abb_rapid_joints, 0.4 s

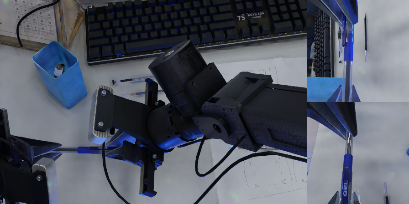R joints 42 110 73 -11 -31 -34, 289 97 98, 2 76 -64, 100 -3 0, 14. L joints -4 68 21 8 37 91, 288 188 98, 57 -66 -49, -64 2 -77, 9. Camera -5 0 715, 52 5 -85, 1 -100 -6
T_ROB_R: MoveAbsJ [42.3,110.1,73.0,-10.9,-31.0,-33.9], vmax, fine, tool0;
T_ROB_R: g_MoveTo 14.0;
T_ROB_L: MoveAbsJ [-3.7,68.4,21.3,7.7,37.4,91.2], vmax, fine, tool0;
T_ROB_L: g_MoveTo 9.2;

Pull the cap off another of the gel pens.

T_ROB_R: MoveAbsJ [41.2,109.1,71.6,-10.8,-31.9,-34.6], vmax, fine, tool0;
T_ROB_R: g_MoveTo 0.0;
T_ROB_L: MoveAbsJ [-3.6,68.4,21.3,7.7,37.2,91.2], vmax, fine, tool0;
T_ROB_L: g_MoveTo 0.0;
